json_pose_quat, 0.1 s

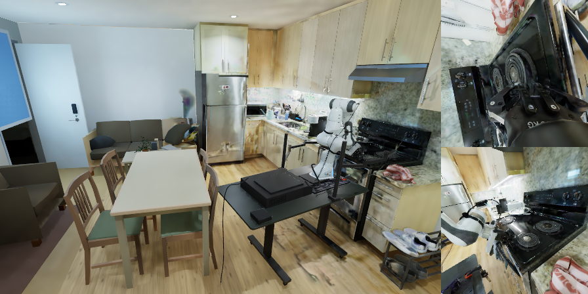R 481 -32 85, 68 -50 -54, -43 32 -84, 22. Camera -1745 -1291 899, 42 85 -32, 90 -44 0
{"arm": {"position": [0.481, -0.032, 0.085], "rotation": [0.217, -0.395, 0.782, -0.430], "gripper": 0.022}}

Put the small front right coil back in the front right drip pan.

{"arm": {"position": [0.474, -0.015, 0.093], "rotation": [0.203, -0.406, 0.795, -0.402]}}
